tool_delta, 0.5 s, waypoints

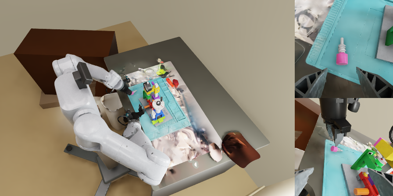R -88 1016 637, -3 31 95, 86 -48 19, 81. L -138 1068 800, 32 90 30, 70 -1 -71, 44. Camera 1118, 0 82 57, 100 0 0

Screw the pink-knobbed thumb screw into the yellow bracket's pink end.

R500500500500500500502 L503500499500501500499
